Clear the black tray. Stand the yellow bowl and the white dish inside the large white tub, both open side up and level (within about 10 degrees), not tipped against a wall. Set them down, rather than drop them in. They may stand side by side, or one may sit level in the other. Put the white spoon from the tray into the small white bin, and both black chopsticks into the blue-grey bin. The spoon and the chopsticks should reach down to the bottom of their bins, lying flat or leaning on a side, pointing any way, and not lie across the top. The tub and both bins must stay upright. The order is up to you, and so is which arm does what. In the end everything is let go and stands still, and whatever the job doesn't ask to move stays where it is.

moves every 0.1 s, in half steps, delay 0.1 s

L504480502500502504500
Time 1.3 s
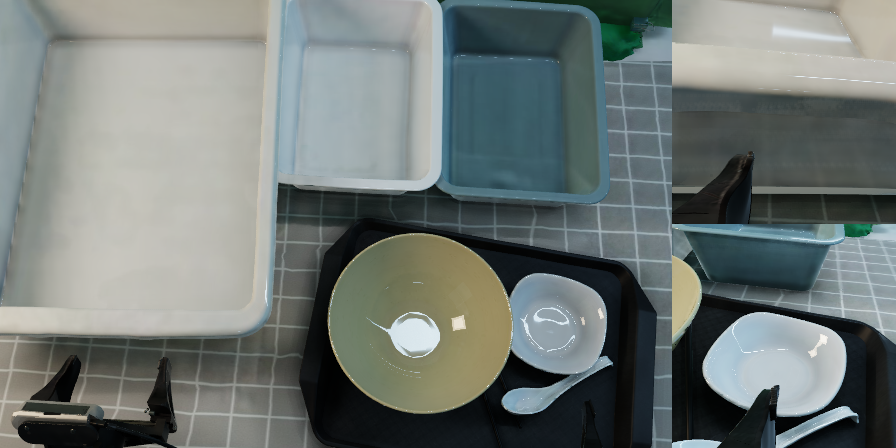C568 R584724288498533595600493504100 L441723299507530595600491495100

L508460503500506506500
L515436507501512512492
L521424508499514514492
L527426510500520520488
L533430511498524524492
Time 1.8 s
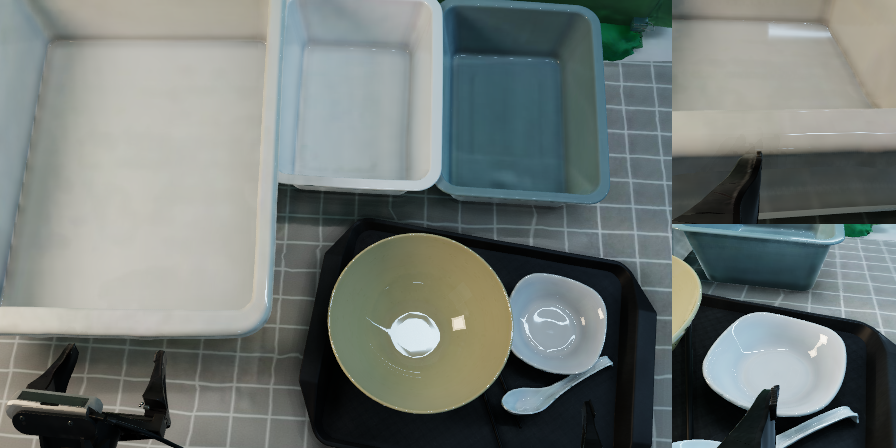C568 R584724288498533595600493504100 L443714300510530595599499490091

L535448511498526528486
L535462511498528528490
L535478509498530530486
L533486510498530530490
L533492508498530530486
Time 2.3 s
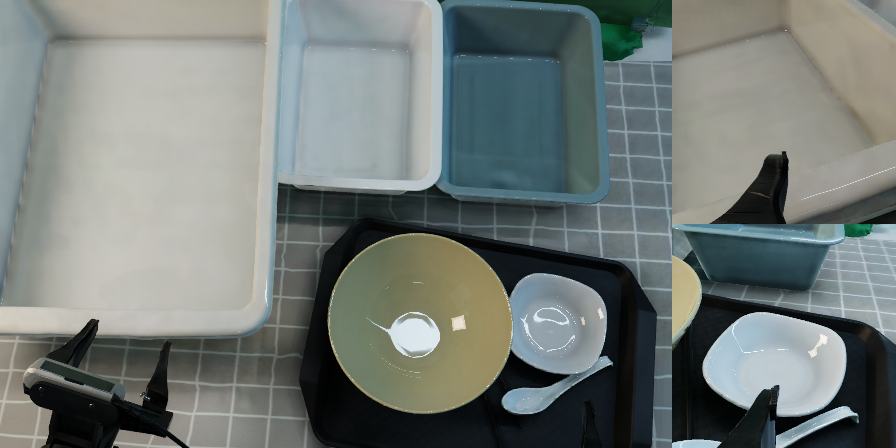C568 R584724288498533595600493504100 L449705302521535591594519471070

L533496508498530532490
L529500508500530532486
L527504508501530534490
L525506508501530534489
L523506508502530532493
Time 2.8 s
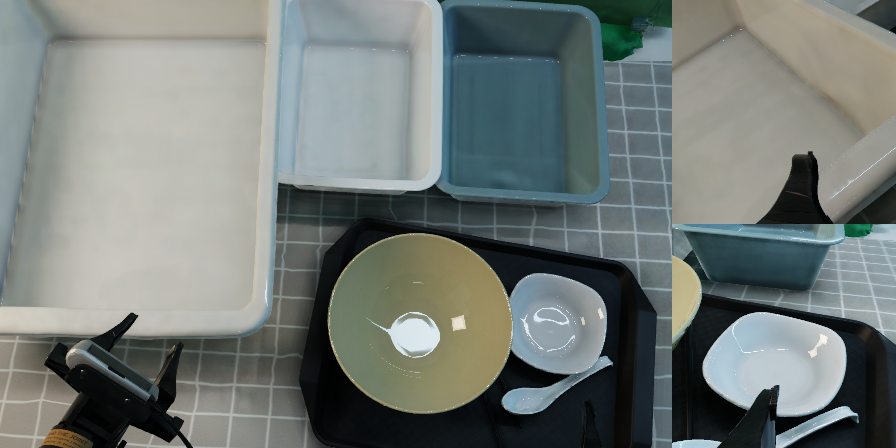C568 R584724288498533595600493504100 L455706303532542585579538452049

L523506508502530532494
L525508508502532532500
L531510506500532530500
L534512503498532528500
L538516499498532528500
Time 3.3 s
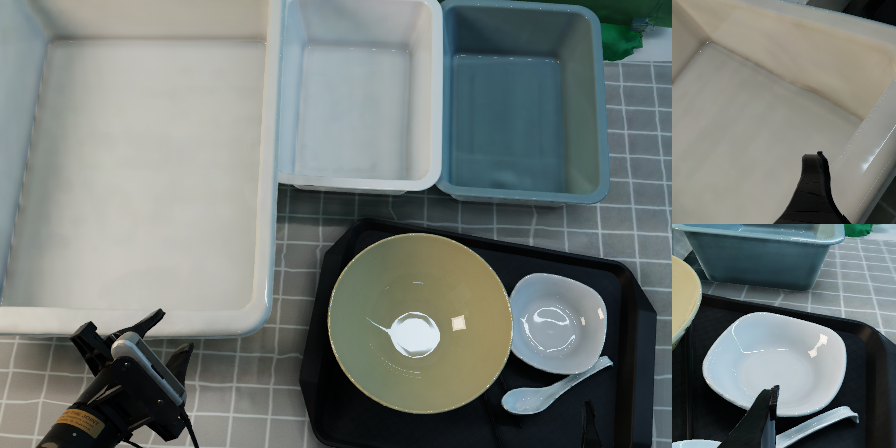C568 R584724288498533595600493504100 L460709304538550578557554438042

L540518499500532530500
L544518497500530532500
L546514498502526532500
L550510494504524530500
L549512490502524530500
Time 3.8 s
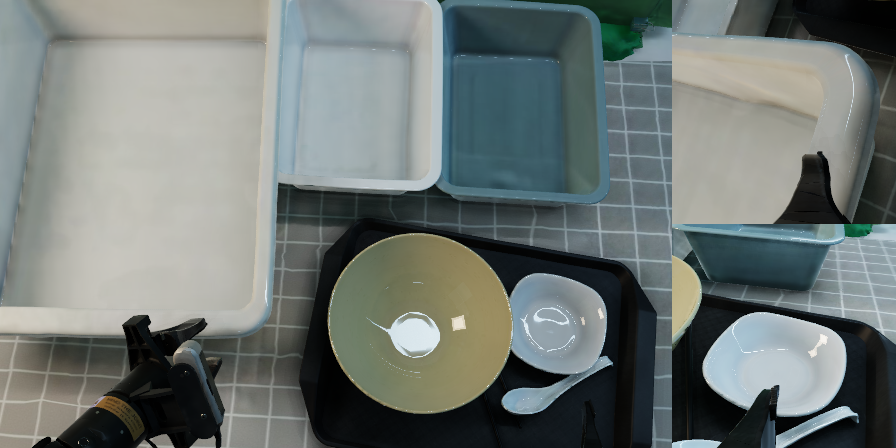C568 R584724288498533595600493504100 L468714302542561567526563427042

L551516482500524530500
L554518476500526530500
L556518468500526530500
L555518464500526530500
L555518460500524530500
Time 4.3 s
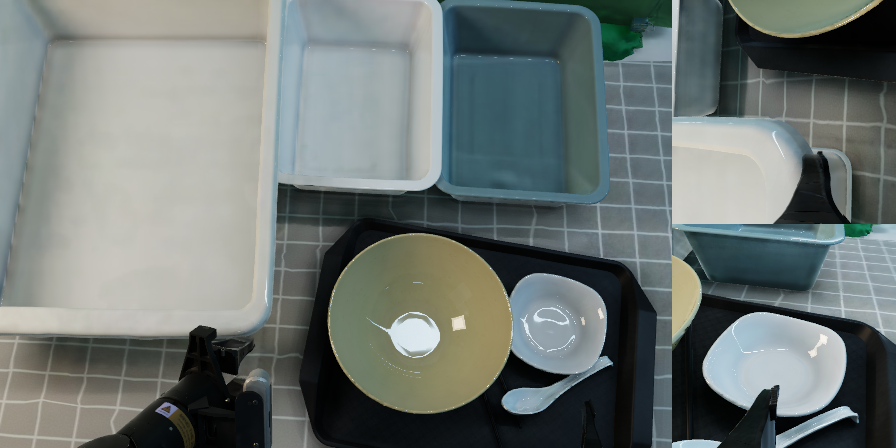C568 R584724288498533595600493504100 L479719297541570559496566425042

L557516457500524532500
L565514461500524530500
L572514466502522528500
L554510478502516520500
L549508484501512516500
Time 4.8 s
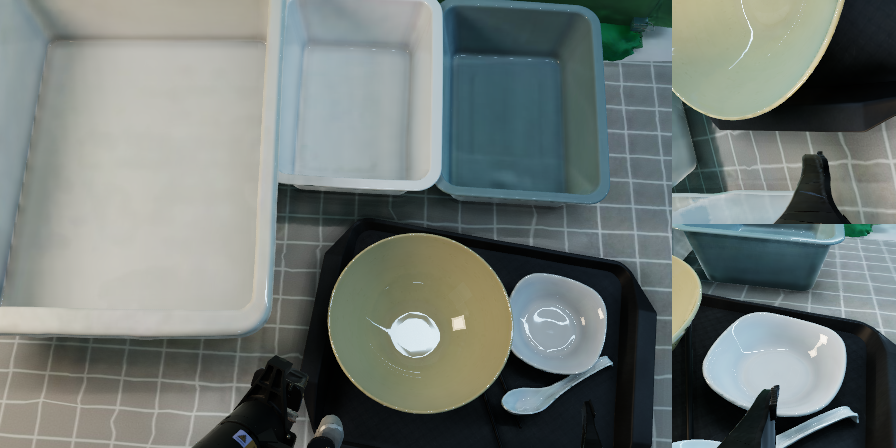C568 R584724288498533595600493504100 L492723288536578551469561427042

L545506490501510514500
L547504490501510512500
L539504491501508510500
L531504492501506508500
L526502494500504506500
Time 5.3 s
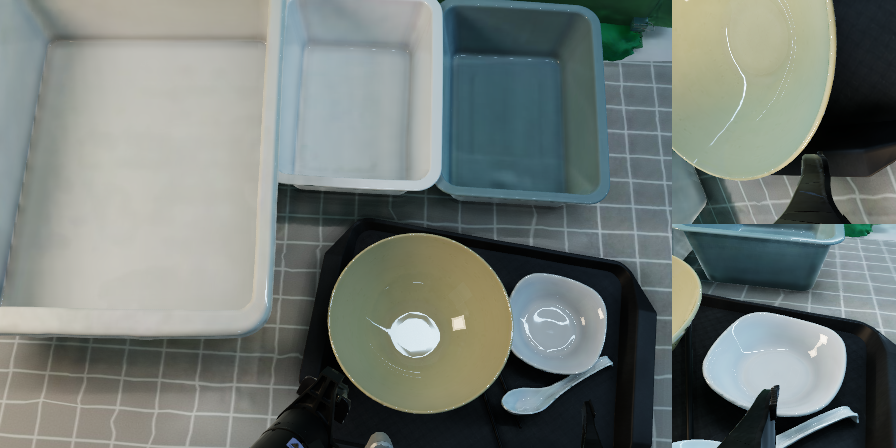C568 R584724288498533595600493504100 L501724286533581549459559431042

L522502496500502506500
L520502496498502504500
L520502496498502504500
L520502496
L518502497500502504500
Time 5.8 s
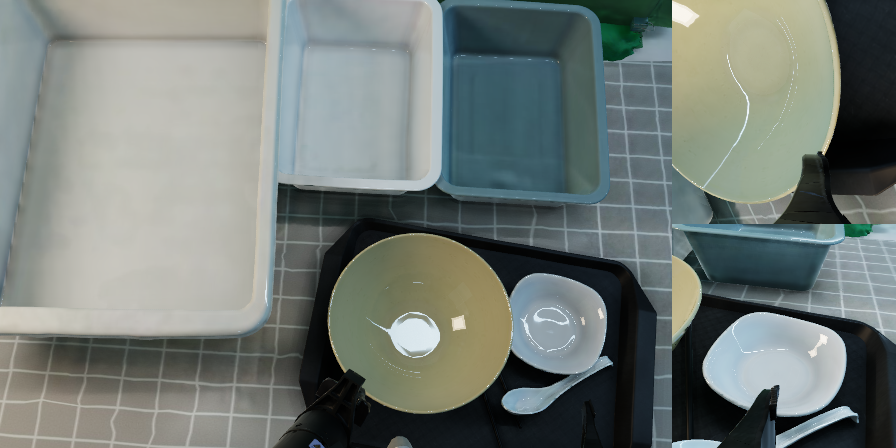C568 R584724288498533595600493504100 L506725286532582548455558432042

L512502497
L506500498
L504500498
hold
hold
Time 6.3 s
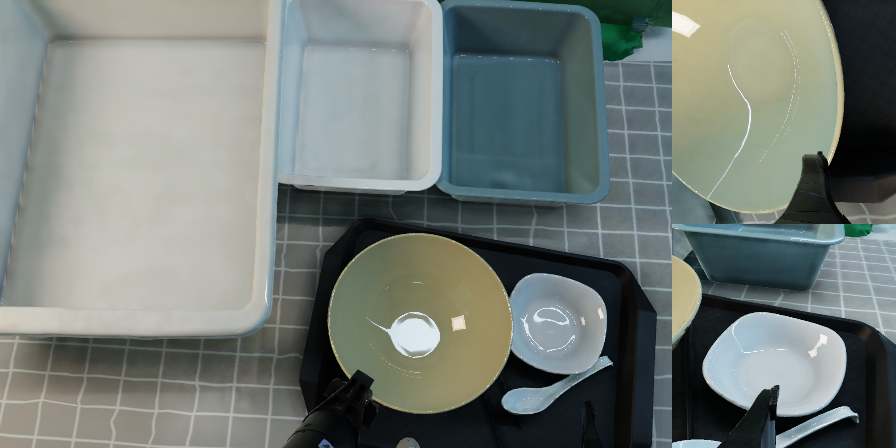C568 R584724288498533595600493504100 L507725286531582548454557432042

hold
hold
hold
hold
hold
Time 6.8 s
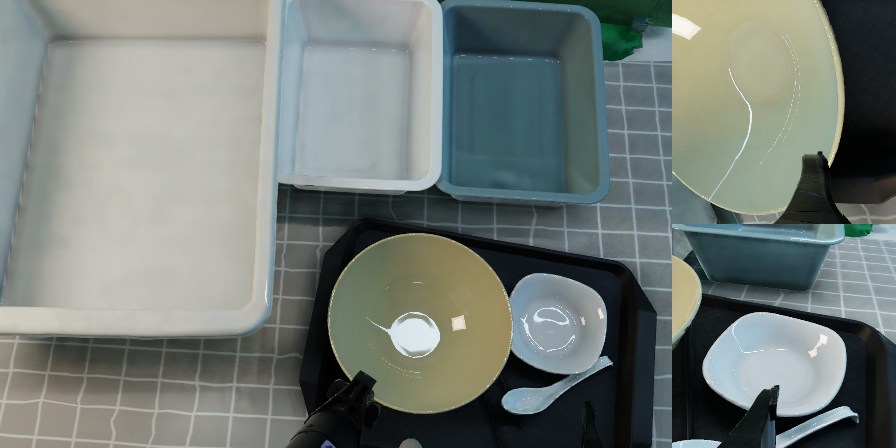C568 R584724288498533595600493504100 L507725286531582548454557432042

L509510507
L517520515
L524532526500500500495
L533536534500500496495
L533534532
L528532528
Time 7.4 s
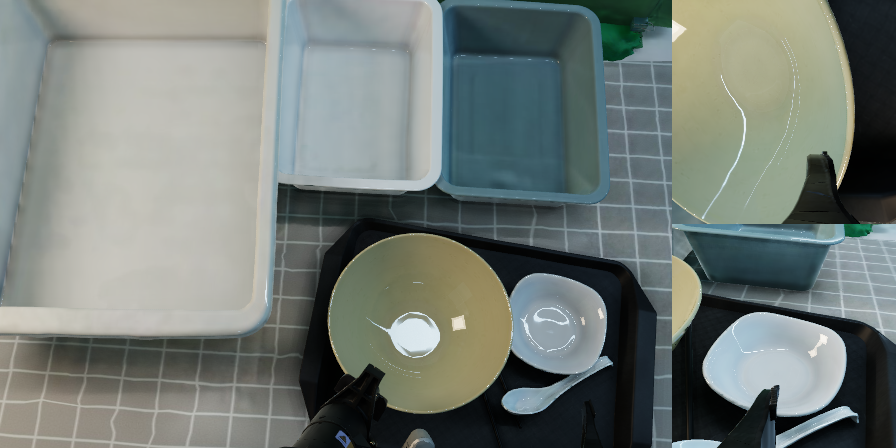C568 R584724288498533595600493504100 L510731289528583548453556431038

L524530524
L520530521
L515526517
L511524515
L507516510
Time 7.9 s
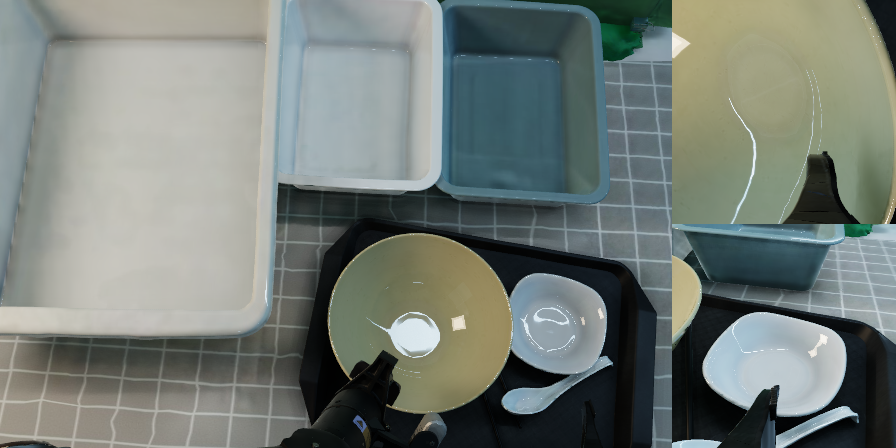C568 R584724288498533595600493504100 L514737294530582548454557431038

L502510506
L500506502500502500461
L498504502500502500461
L498504502500502500476
L498504502500502500494
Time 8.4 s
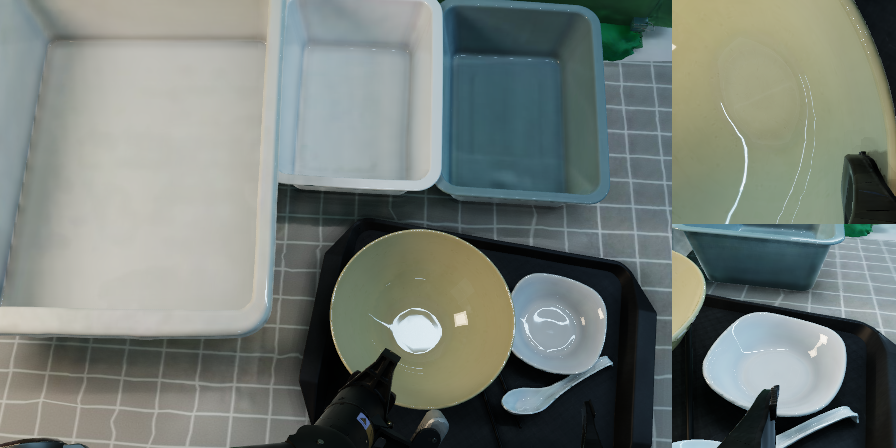C568 R584724288498533595600493504100 L514739294529583548454556431005

L502496502500502498495
L504496502500502498495
L502486500502502498495
L502474500
L502450500504500496495
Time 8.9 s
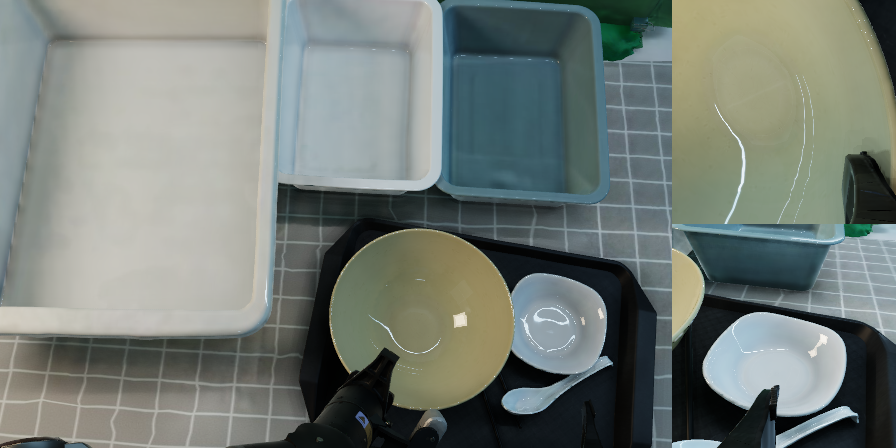C568 R584724288498533595600493504100 L514739295529583548453556431005

L502426500506500494495
L506398502508498493495
L506382502508498493495
L504390500506500494495
L502402500504500496495
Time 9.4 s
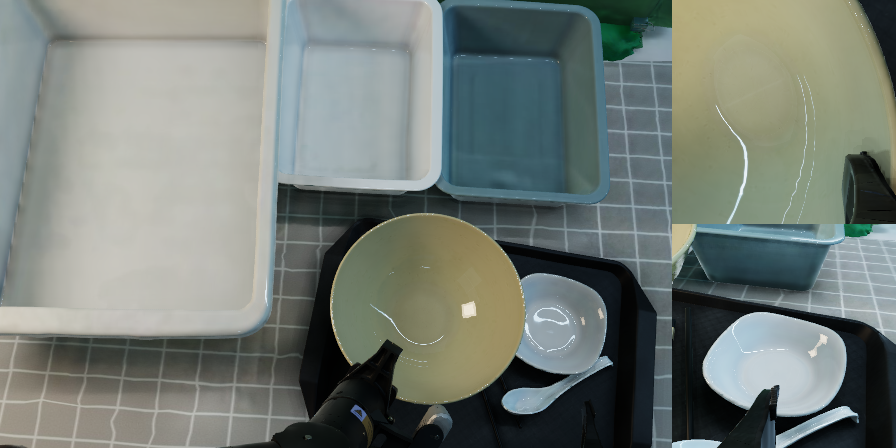C568 R584724288498533595600493504100 L514725295531581550454559433005

L502436498
L504460498
L504476498
L506480498
L508480497502500494495
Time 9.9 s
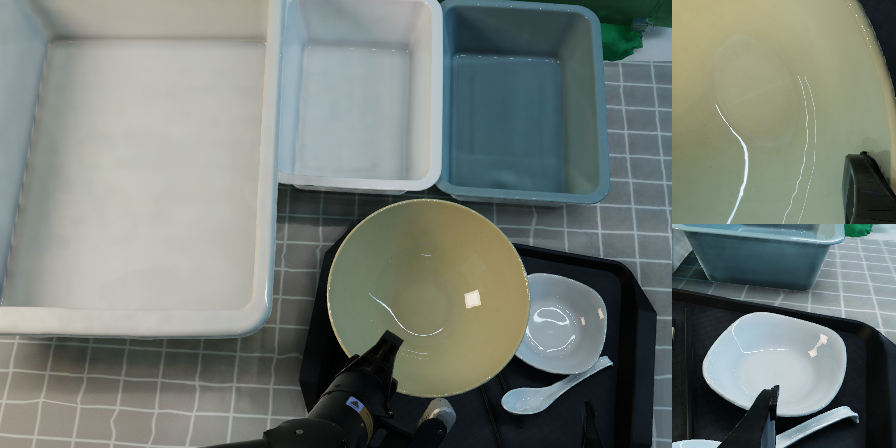C568 R584724288498533595600493504100 L514718295530581551454559433005

L508480497502500494495
L506482498
L504486500
L502494502
L500498502
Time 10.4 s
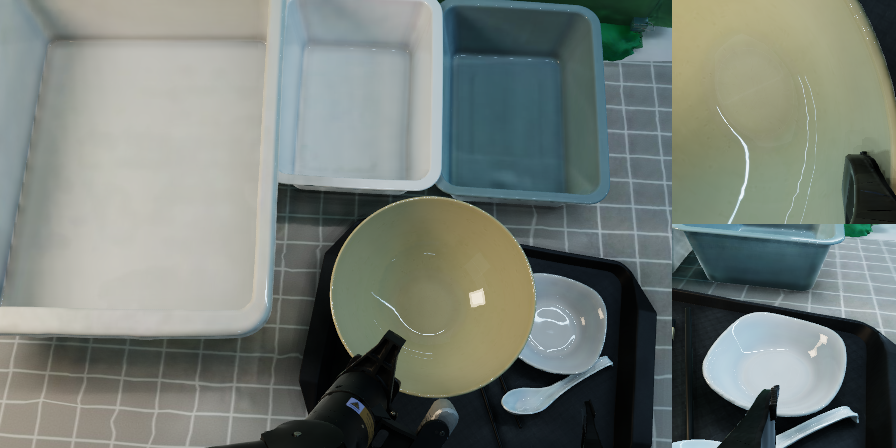C568 R584724288498533595600493504100 L515715295532580551455560434005

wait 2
L487486509502496500495
L473474520504492498495
L453456536506486498495
L439444547506484498495
L430446550506482500495
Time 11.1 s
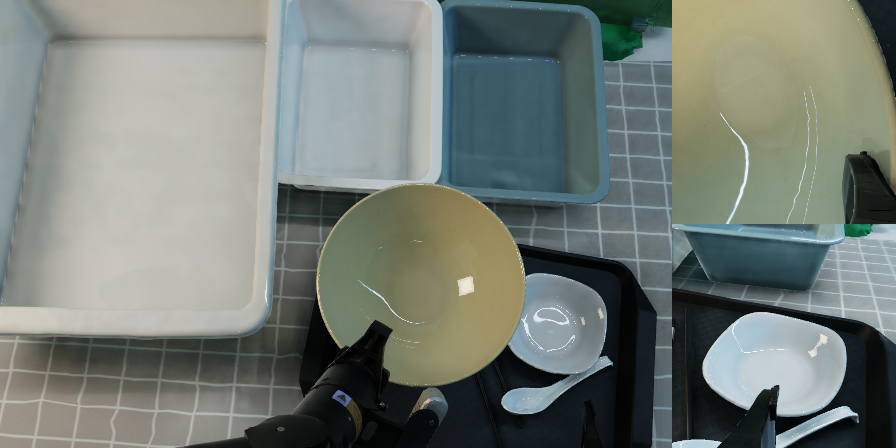C568 R584724288498533595600493504100 L511710297531578554460562433005

L429452548504484500495
L433460543504486500495
L433466543502488502495
L433470545500488502495
L433472545500490502495
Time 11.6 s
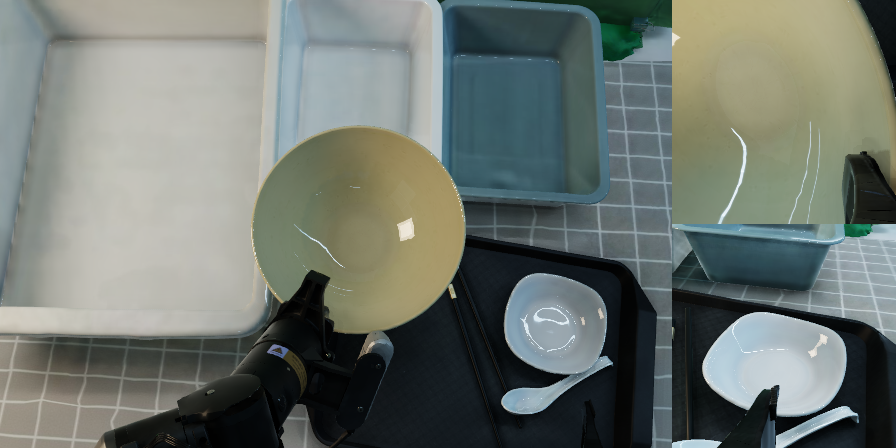C568 R584724288498533595600493504100 L496701307525576560469565430005

L431476545498490500495
L429478544498492500495
L431478543498492500495
L433480545498492500495
L436482549500492500495
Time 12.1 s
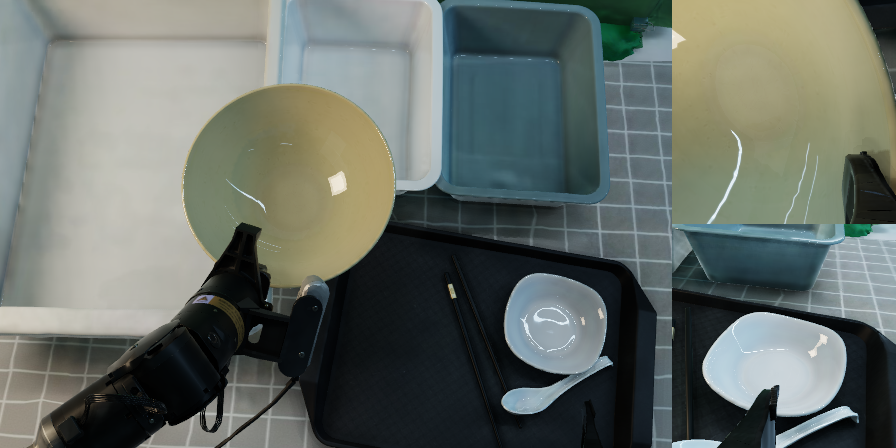C568 R584724288498533595600493504100 L480696317518578560475563426005

L438484549500494498495
L440492551500494498495
L444496556502494496495
L452500556504496496495
L456512560504494496495
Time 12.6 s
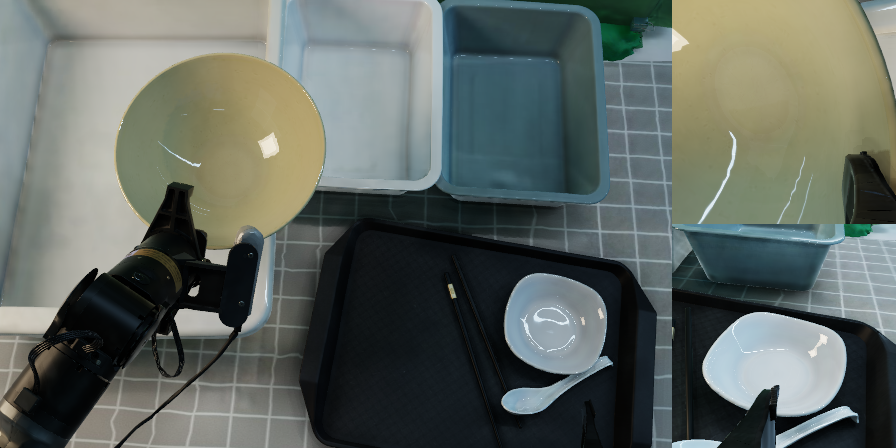C568 R584724288498533595600493504100 L464695325512580559481560422005

L457526564502494496495
L459530563502494496495
L459540563502494496495
L459546563502492496495
L461550563502492498495
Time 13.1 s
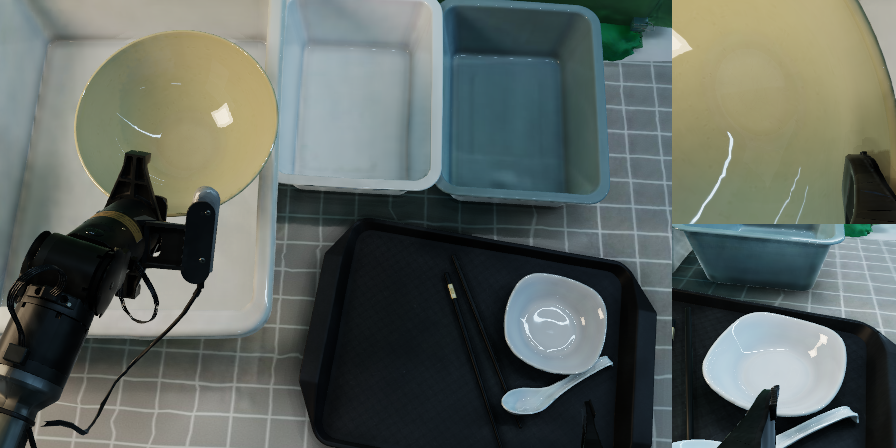C568 R584724288498533595600493504100 L453700336508581559486559421005

L461554565502492498495
L461554565502492498495
L463554565504492496495
L467556565504492496495
L471560566504494496495
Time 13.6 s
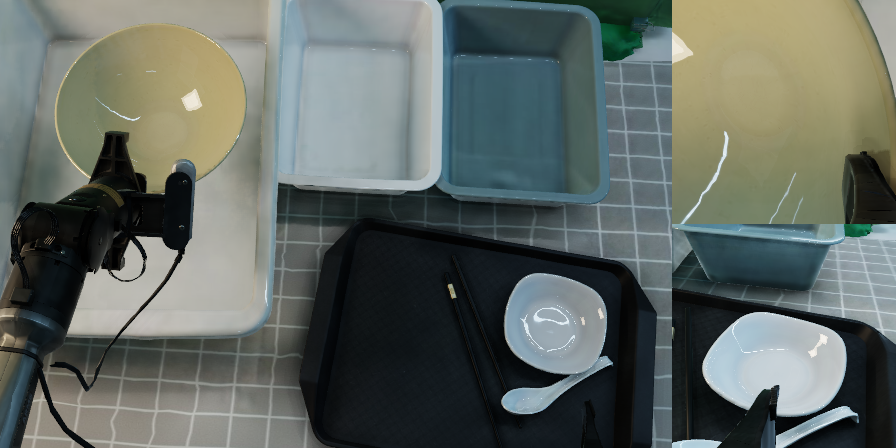C568 R584724288498533595600493504100 L444711346504582557491557418005

L473560564504494496495
L477562566504494496495
L481562568504494496495
L485550561504496498495
L486542557506496498495
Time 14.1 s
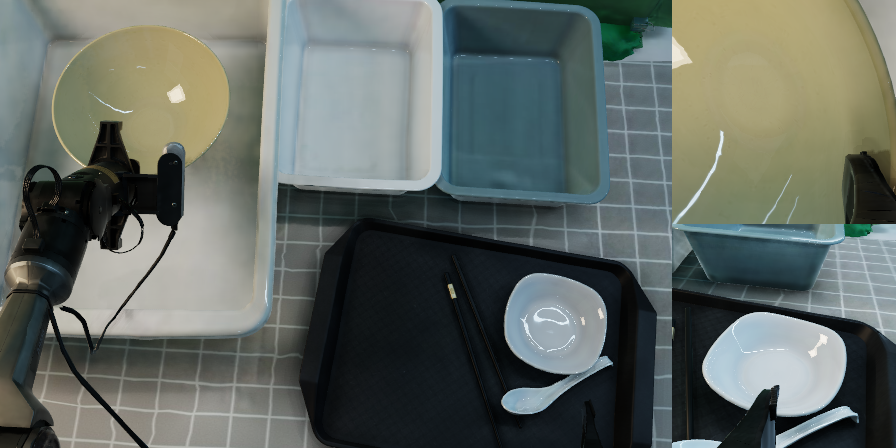C568 R584724288498533595600493504100 L439725357502584554494554416005

L488534551506496498495
L488530547508494497495
L491518537508496495495
L492514533508496495495
L492512531506496498495
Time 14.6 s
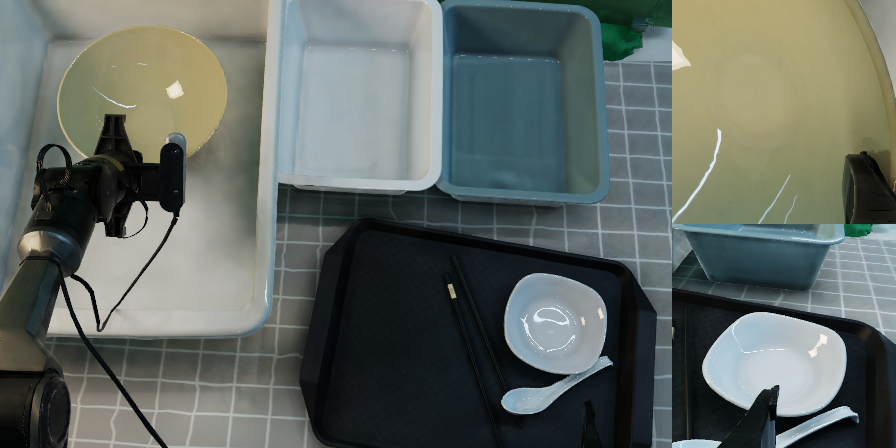C568 R584724288498533595600493504100 L437733363502585553495553416005

L492512531506496498495
L492512529506494498495
L492506523506496498495
L492504523508496497495
L492506525508496497495
